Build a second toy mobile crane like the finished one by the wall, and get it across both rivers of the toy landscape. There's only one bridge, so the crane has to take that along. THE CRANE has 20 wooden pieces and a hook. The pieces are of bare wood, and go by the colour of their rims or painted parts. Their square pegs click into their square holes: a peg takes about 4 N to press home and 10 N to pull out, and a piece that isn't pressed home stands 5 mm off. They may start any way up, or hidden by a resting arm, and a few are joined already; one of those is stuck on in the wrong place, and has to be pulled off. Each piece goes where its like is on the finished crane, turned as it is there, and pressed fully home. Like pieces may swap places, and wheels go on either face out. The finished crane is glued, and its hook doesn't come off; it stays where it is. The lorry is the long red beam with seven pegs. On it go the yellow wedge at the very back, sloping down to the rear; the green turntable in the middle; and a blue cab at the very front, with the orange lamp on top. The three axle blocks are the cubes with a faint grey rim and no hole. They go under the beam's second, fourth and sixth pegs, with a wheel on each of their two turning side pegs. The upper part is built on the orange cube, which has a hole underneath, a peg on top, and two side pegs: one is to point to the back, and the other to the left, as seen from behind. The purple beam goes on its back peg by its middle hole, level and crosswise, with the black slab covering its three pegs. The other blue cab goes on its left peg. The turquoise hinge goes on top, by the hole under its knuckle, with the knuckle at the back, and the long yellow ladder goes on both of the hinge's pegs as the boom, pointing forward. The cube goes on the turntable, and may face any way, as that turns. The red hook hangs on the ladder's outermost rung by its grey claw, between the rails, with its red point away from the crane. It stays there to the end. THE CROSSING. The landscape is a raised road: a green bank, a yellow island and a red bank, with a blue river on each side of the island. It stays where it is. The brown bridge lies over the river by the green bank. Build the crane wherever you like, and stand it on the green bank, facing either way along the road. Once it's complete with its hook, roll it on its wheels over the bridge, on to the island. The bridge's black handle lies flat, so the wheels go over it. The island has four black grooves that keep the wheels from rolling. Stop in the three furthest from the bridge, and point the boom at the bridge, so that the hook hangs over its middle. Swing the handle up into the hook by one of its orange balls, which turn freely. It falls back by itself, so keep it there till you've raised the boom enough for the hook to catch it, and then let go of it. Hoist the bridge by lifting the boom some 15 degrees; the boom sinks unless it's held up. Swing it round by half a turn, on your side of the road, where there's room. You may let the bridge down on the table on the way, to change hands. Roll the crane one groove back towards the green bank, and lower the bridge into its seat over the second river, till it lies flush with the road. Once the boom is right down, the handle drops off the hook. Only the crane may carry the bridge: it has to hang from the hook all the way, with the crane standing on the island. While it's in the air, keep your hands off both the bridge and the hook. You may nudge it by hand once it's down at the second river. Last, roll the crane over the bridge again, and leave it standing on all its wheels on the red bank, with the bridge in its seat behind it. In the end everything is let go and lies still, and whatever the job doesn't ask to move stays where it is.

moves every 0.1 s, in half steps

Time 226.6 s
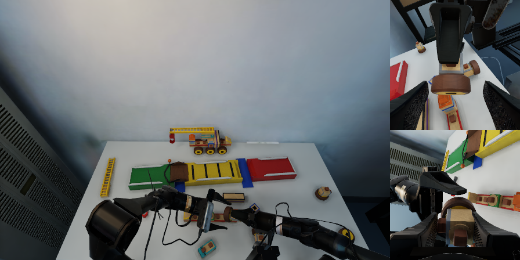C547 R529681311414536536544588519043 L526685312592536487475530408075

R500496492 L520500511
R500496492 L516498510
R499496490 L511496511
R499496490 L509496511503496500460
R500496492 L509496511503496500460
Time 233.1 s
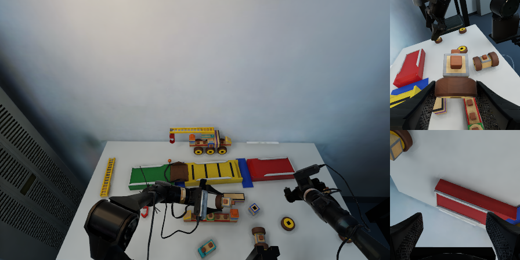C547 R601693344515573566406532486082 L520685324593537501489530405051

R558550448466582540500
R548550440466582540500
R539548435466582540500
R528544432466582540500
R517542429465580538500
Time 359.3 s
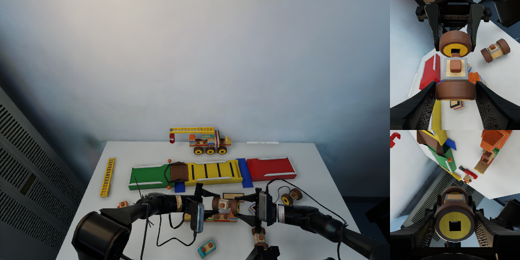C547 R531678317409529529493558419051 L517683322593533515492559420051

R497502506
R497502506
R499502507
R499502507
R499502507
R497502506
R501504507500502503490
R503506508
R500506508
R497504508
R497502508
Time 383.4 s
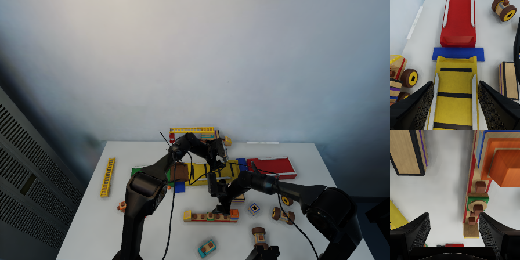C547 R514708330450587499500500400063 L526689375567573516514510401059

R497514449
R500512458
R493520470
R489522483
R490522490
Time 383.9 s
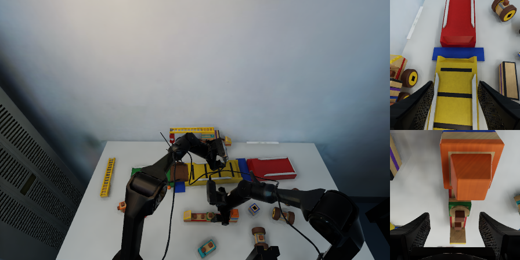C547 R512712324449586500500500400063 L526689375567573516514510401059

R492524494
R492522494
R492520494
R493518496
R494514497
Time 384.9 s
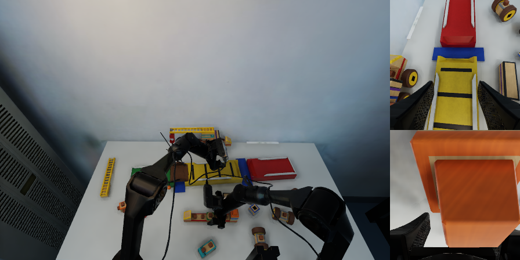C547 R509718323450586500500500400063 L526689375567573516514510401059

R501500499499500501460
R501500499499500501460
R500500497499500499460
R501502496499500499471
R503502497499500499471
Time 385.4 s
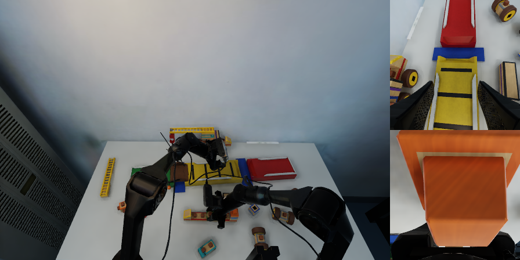C547 R509718323449586500500500400031 L526689375567572516514510401059

R501502499499500499471
hold
hold
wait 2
R501494499
R501488499
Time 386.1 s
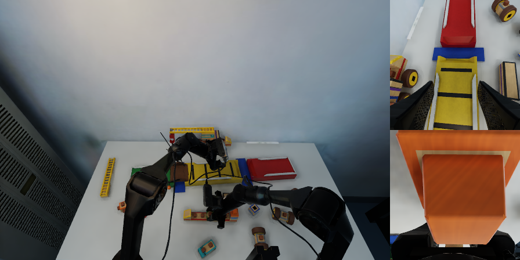C547 R509718323449586500500500400031 L526689375567572516514510401059

R507462499
R513438499501500501490
R545414497506500506490 L506498483492496497500
R574398500509500508490 L510498465483494494500
R605408488509500508490 L521496419459484490500
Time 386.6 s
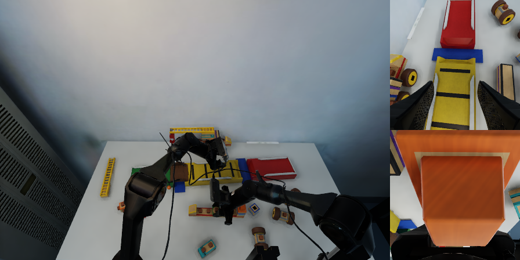C547 R517704323448585503498502400031 L526688373568572516517506402059

R623424476508500506490 L528498378438478486500
R633454454503498500490 L534496344422474485500
R636476440500498497490 L532494334417474487500
R630496420494496494490 L522492333414474490500
R624506406493496496490 L515492334414474493500
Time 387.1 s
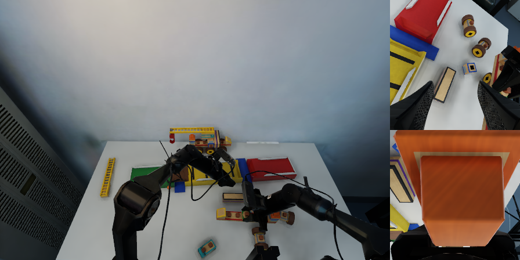C547 R544696314448585504496503400031 L531685345573568494534456417059

R596516409493496496490 L505494339415474497500
R573526418494496497490 L501494343417476502500
R539526449 L498496380436482502500
R518522473 L497498415453488502500
R504512490 L498502453475496500500
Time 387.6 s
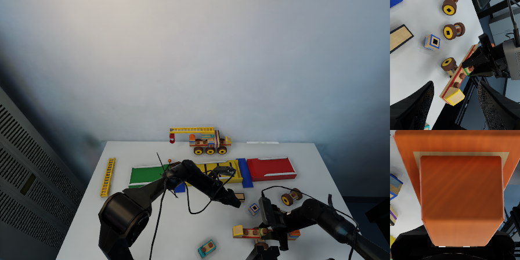C547 R556701302450587500497499400031 L531682322576561478545427449059

R500504497 L500504472486500500500
L500506480493502501500
L499506482493504501500
L500506483494504500500
L500508483496504501500
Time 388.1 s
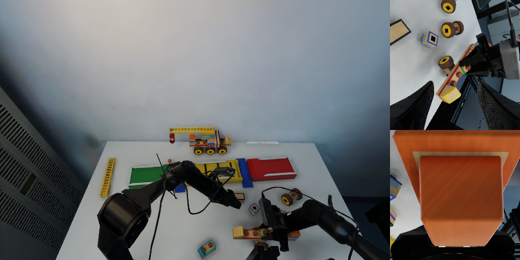C547 R557702301450587500498499400031 L531682320576560477545425452059

R497498500 L499508484
L499508484
L499508484
L499508484
L499508484
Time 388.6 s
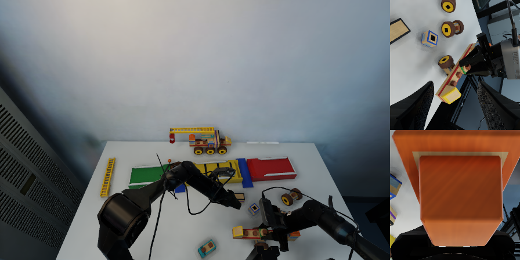C547 R556701301450586501498500400031 L531682320576560477545424453059

L500506486
L500504492
L500502494
hold
hold
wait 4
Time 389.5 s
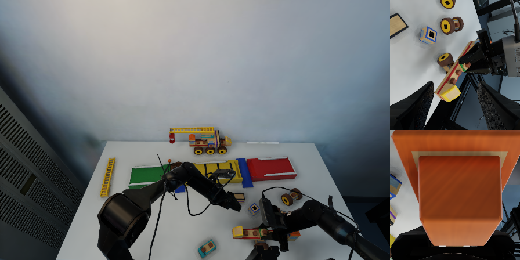C547 R556701301450586501498500400031 L531683318576560475545424453059

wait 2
R499502499
R499504499
R497508497500500503490
R496510499
R496510499
R496510499
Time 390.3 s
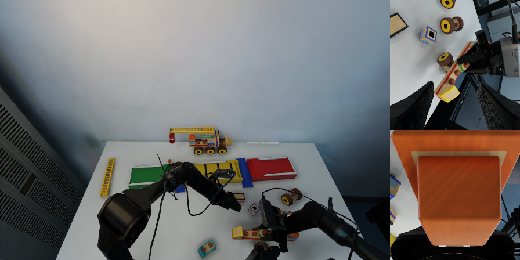C547 R556703301448586502498501400030 L531683318576560475545424453059

R497508500
R497506497
R497504497
R497504497
R497504497
R499504496
R499504496
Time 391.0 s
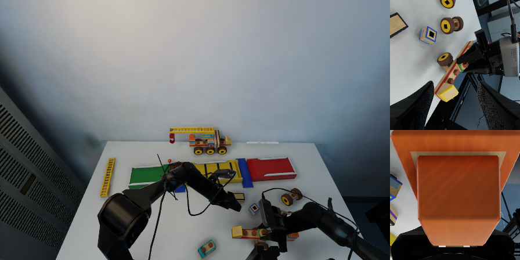C547 R556703302448586503497502400030 L531683318576560475545424453059

R499504496
R499504496
R497504497
hold
hold
hold
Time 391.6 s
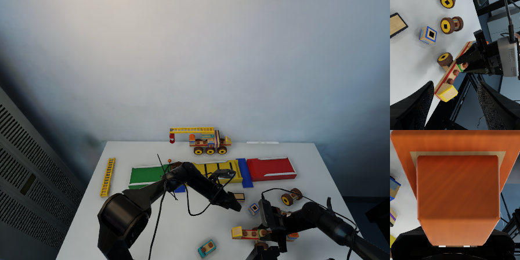C547 R556703301448586502497501400030 L531683318576560475545424453059

hold
hold
hold
R499500499500498500490
hold
hold
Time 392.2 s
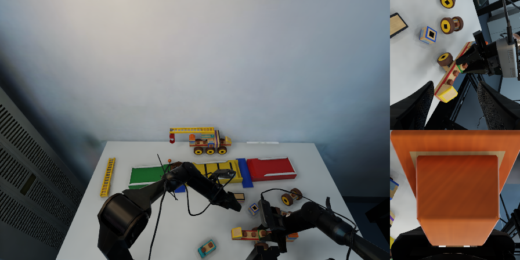C547 R555704301449586501498500400030 L531683318576560475545424453059

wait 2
R500504500
R500506500
R500508500
R501506499
R501506496
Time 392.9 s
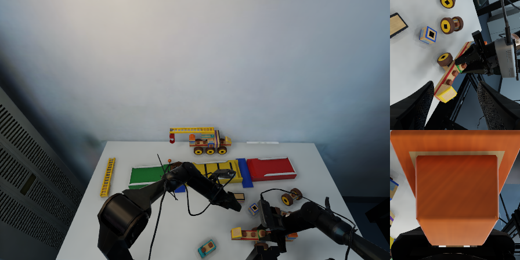C547 R555704301448586501498500400030 L531683318576560475545424453059

R503508497
R504508496
R504506496
R503506494
R504506496
R504508496
R504506496
R504506496
R504506496
R504506496
R504506496
R504506496
R504508496
R504506496
R504506496
R504506493
R504506496
R503506494
R503506494
R504506496
R506506494
R506506494
R503506494
R504506496
R504506496
R504506496
R501502499
R499496501500500500490
R499490501
R500486503
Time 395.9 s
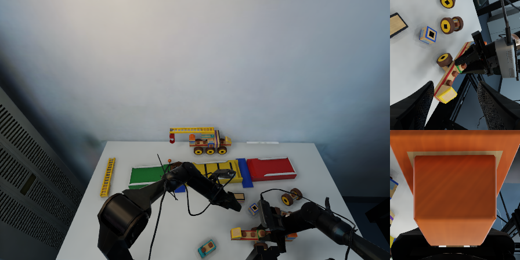C547 R555704301448585501498500400030 L531683318576560475545424453059

R500486503
R499488501
R500492500
R501496499
R501498499503500500490
R503500497
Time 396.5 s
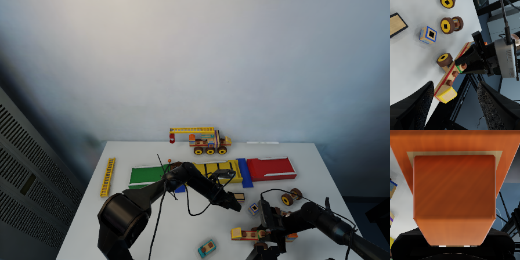C547 R555704301448585501498499400030 L531683318576560475545424453059

hold
hold
R501496501
R500496503
R500496503
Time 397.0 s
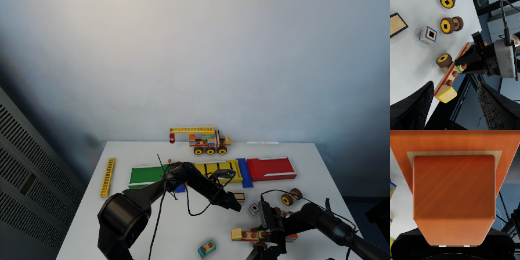C547 R555704301448585501498500400030 L531683318576560475545424453059

R500496503
R500496503
R501496501
R500496503
hold
hold
hold
hold
hold
R499494501
R499492501
R499494501
R499496499
R499498499
R499502496
R499502496
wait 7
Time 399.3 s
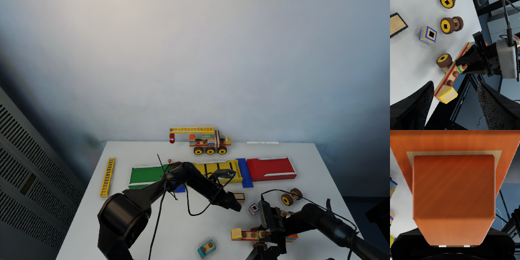C547 R555704301448585502498501400031 L531683318576560475545424453059

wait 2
R500504500
R500506500
R501506499
R500506500
R500506497499500499490
R500506497
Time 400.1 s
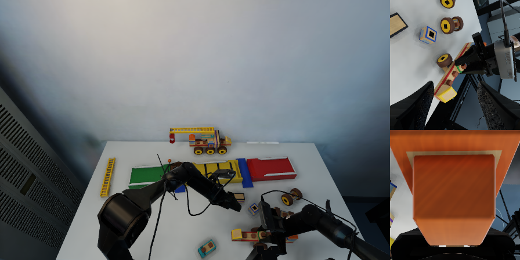C547 R555705300448586502497501400031 L531683318576560475545424453059

R499504499
hold
hold
hold
R501508496
R503514494496500499490
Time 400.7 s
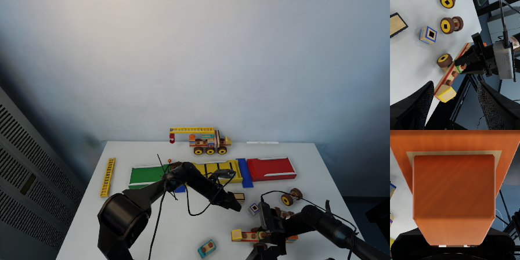C547 R555705300449586503497501400031 L531683318576560475545424453059

R501512496
R501512496
R504516493499498499490
R506516492
R507518490499496496490
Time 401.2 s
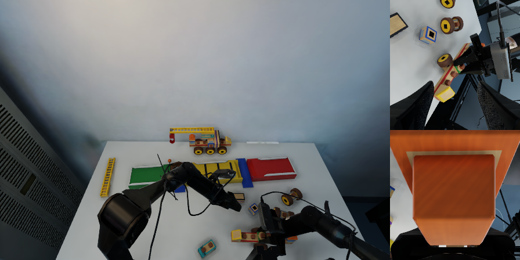C547 R555707300449586503497501400031 L531683318576560475545424453059

R506520489496496496490
R506518489496498496490
R507516490
R508514489496496496490
R508514489496496496490
R507516487496496496490
R506516489499496496490
R508514489499496496490
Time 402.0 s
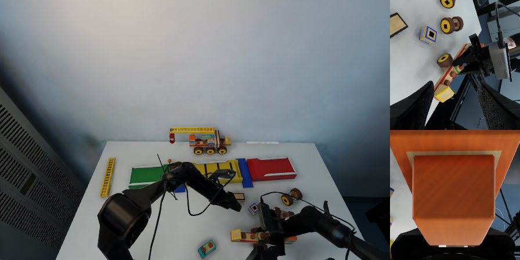C547 R555707300448586503496501400031 L531683318576560475545424453059

R508514489497496494490
R508516489496496496490
R508516489496496496490
R507512490
R506510492497496497490
R501506496499498499490
R499500501500500500490
R499492501
R499484501
R500480503
R499476501
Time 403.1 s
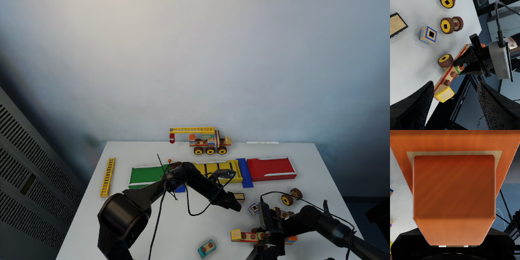C547 R555706300449586502495499400031 L531683318576560475545424453059

R499480501
R499486501
R499490504
R499490504
R499490504
R499490504
R499490504
R499490504
R499490504
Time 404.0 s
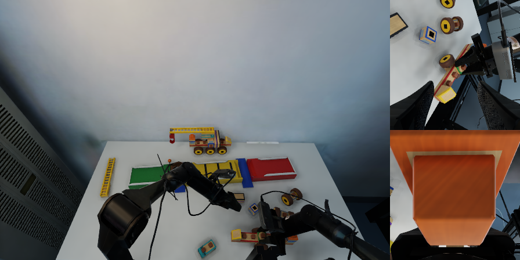C547 R555705300449586501496499400031 L531683318576560475545424453059

R499490504
R499492504
R499496501
hold
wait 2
R501488504501502501490
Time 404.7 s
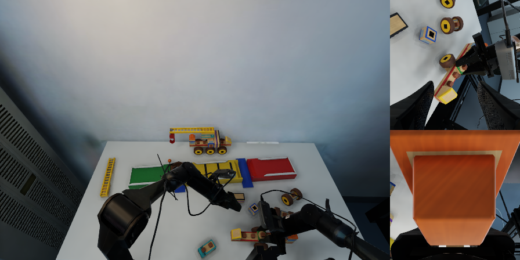C547 R555704300449586502497500400031 L531683318576560475545424453059

R501476507504504501490
R521454538514522503490
R541438569524538504490
R572440597528558503490 L511506511511506500500
R592446609524568501490 L524510524524512499500
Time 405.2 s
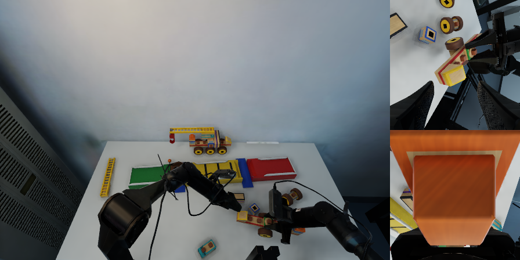C547 R562694312450583524474512404031 L532683318575561474544425451059

R615458606518574499490 L551518545549522498500
R629464600516574499490 L572526566572530498500
R643468583513574499490 L586528575583534498500
R654468572511574497490 L592526575588536497500
R656476553508572500490 L599518570588538494500
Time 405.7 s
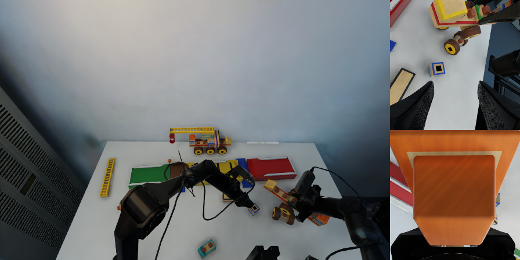C547 R586687327469581551434521427031 L546688327572568485528452417059

R653484539506568500490 L603514566588538494500
R615532524487550513490 L609506558588538494500
R575576515472534526490 L612500552589538493500
R537588508473518527490 L613492542588536491500
R517582506480510520490 L615488535589536490500
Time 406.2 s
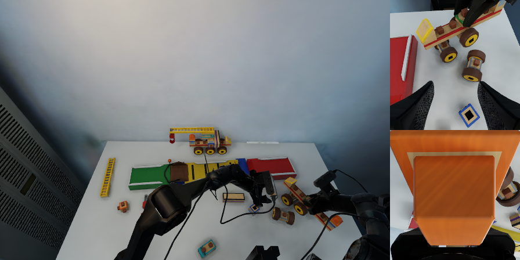C547 R607696331477585547414505450031 L568691336574568502498506400059

R508548506493506510490 L595484527572528490500
R506528503496504504490 L572484521557520491500
R504514501 L541484518534508494500
R504510501 L521484518520502494500
R504508501 L509486517510498496500
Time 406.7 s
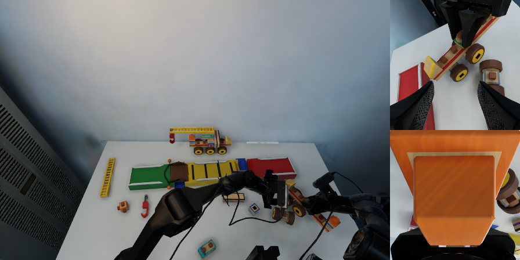C547 R608701332475586545413500451031 L581691337577563511482539410059

R504508501 L506486517507496496500
R503506503 L506488517506494497500
R503506503 L506488517506494497500
R503506503 L507486516504496496500
R503506503 L507486516504496496500
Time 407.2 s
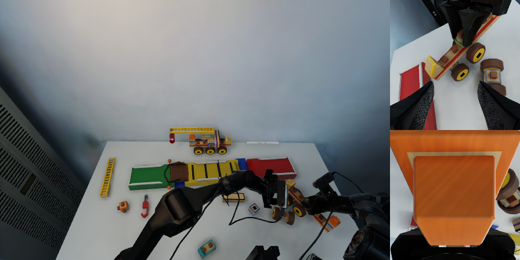C547 R608701332475586544413500451031 L581691337577563512482540410059

R501506501 L506488514504496496500
R501504501 L506488511504496496500
L504488513504496496500
L504488513504496496500
R499504499 L504488513504496496500
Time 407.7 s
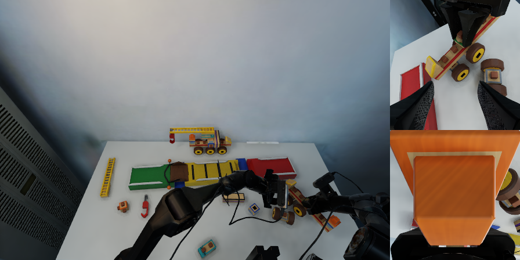C547 R608702332475586545413500451031 L581691337577563512481541411059

L504488513504494496500
L504488513501494496500
L504488513501494496500
L504488513501494496500
L506490511501494496500
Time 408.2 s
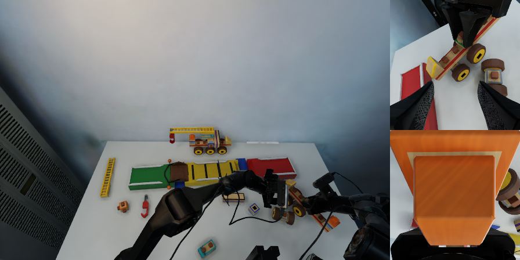C547 R608702332475586545412500452031 L581691338577562512481541411059

L506488511501496496500
L506488511501496496500
L506488511503496497500
L506488511503496497500
L506488511501494496500
L504490510501496496500
L504490510503496497500
R504504499 L504490510503496497500
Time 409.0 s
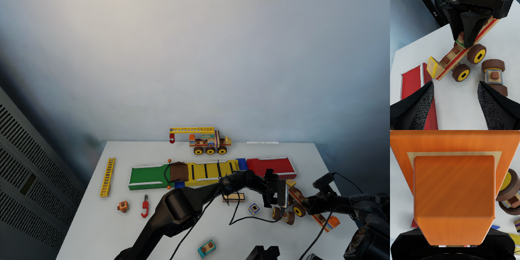C547 R608702332475586545412500452031 L581691338577562513482541410059

R508508497500504500490 L504490510503496497500
R507508496 L504490510503496497500
R506508497 L504490510503496497500
R503506500 L504490510503496497500
R500504500 L504490510503496497500
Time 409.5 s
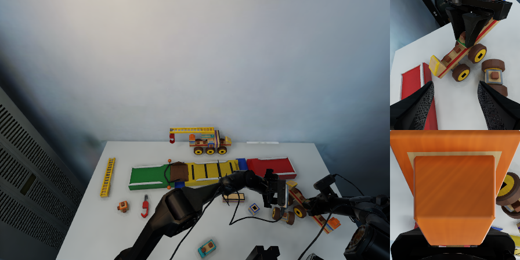C547 R609704332476586545412500453031 L581691338577562513482540410059

L504490510503496497500
L503492508
L503494506
L501496504
L503496503
L503498503
L503498503
L501498504
L501498504
L501498504
L501498504
L501498504
L501498504
hold
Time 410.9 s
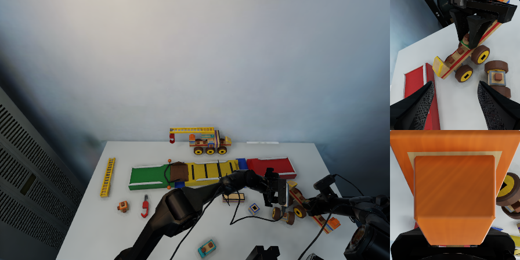C547 R609704332476586545412500453031 L582690339577562514484542411059

hold
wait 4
R500502500
hold
hold
hold
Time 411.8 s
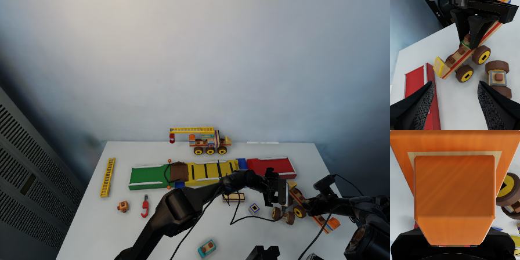C547 R609704332476586545412500453031 L582690339578561515484542411059

hold
hold
R501500499
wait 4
R500502500
R500506500
R500508500497500500490
R501506499
R499506499
R497506497
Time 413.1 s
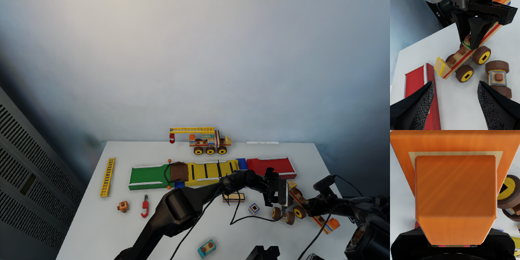C547 R610705331476586545411499454031 L582690339578561515484542411059

R497506497
hold
hold
hold
R497508497497498500490
R497514494
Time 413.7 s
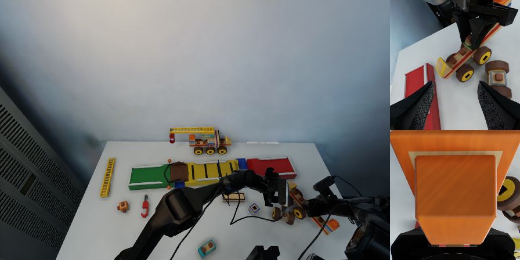C547 R610706331476586545411499454031 L582690339578561515484542411059

R499512493
R497516492494498500490
R494520489494498500490
R494522486493498501490
R493524484493498501490
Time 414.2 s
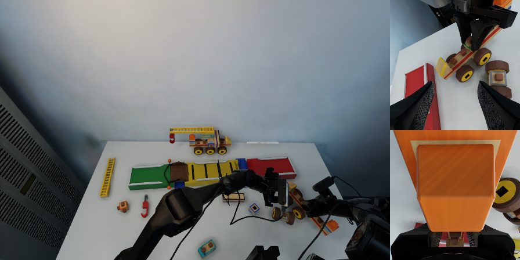C547 R609707331476586545411499454031 L582690339578561515484542411059

R493528482492496500490
R493526482492496500490
R493524482492496500490
R493524482490498501490
R494524480490498501490
R494524480490498501490
R494524480490496501490
R493524482490496501490
R493524482490496501490
R491526480490496501490
R493528479490496501490
R491530477489496500490
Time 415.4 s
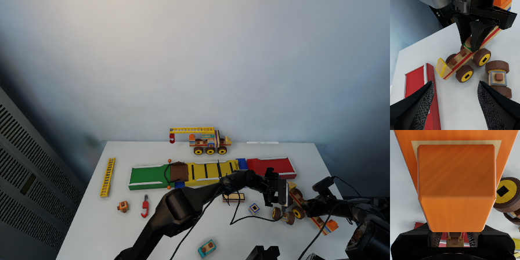C547 R609707331476586545411499454031 L582690339578561515484542411059

R490534476489496500490
R491534475487496501490
R493534473487496501490
R493532473489496500490
R490532473489496500490
R491532475489496500490
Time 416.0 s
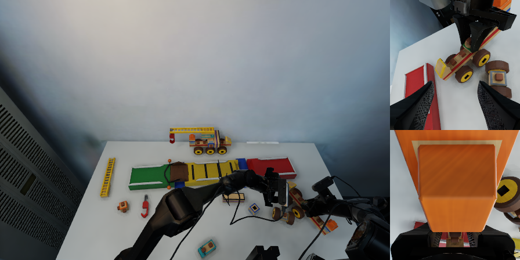C547 R609707332476586546411499454031 L582690339578561515484542411059

R491532475489496500490
R493532473489496500490
R494530475489496500490
R494530475487496501490
R493530473487496501490
R493532473487496501490
R493528476489496500490
R494522480490498501490
R494512489496498501490
R496502496499500501490
R496496499
R497488497
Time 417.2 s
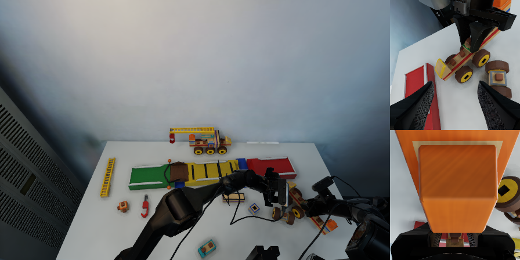C547 R609707332476585546411499454031 L582690339578561515484542411059

R499484499
R500482497
R500486497
R500490497
R499490499
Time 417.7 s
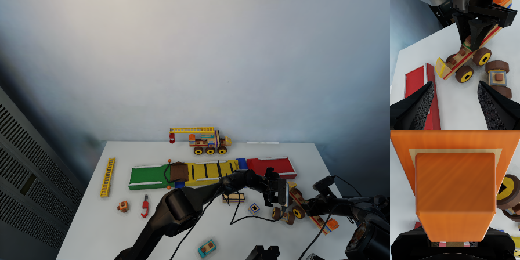C547 R609706331476586544411498455031 L582690339578561515484542411059

R497490500
R497490500
R499490501
R499490501
R499490501
R499490501
R499490501
R500492500
R500494500
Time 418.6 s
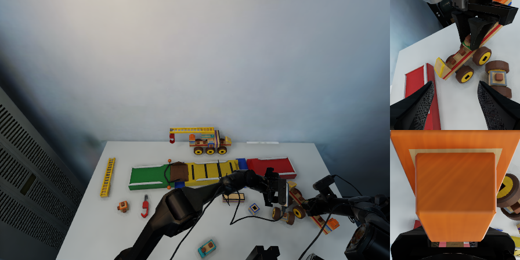C547 R609705331475586544411498454031 L582690339578561515484542411059

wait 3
R501500501
R501504501
R501506501
R500506500
R501506501
R501506501
R501506501
R501506501
R501506501
R500506500
